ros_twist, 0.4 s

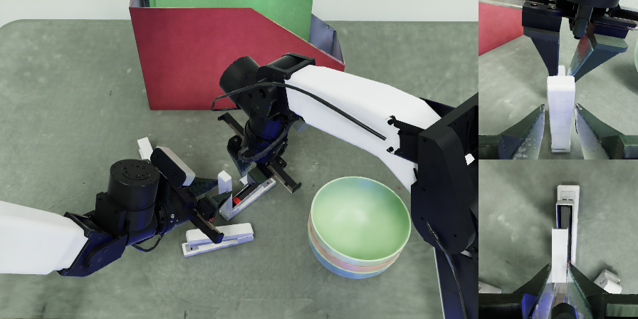R 341 -10 72, 8 18 -98, -73 -66 -18, 12. L 303 35 86, 61 -67 -42, -74 -68 0, 27. Camera -111 -6 691, 62 1 -78, 2 -100 0

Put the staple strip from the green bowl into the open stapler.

right_twist: {linear: {x: 0.000, y: 0.000, z: -0.029}, angular: {x: 0.00, y: 0.00, z: 0.00}}
right_gripper: {position: 0.000}
left_twist: {linear: {x: 0.000, y: 0.000, z: 0.000}, angular: {x: 0.00, y: 0.00, z: 0.00}}
left_gripper: {position: 0.025}
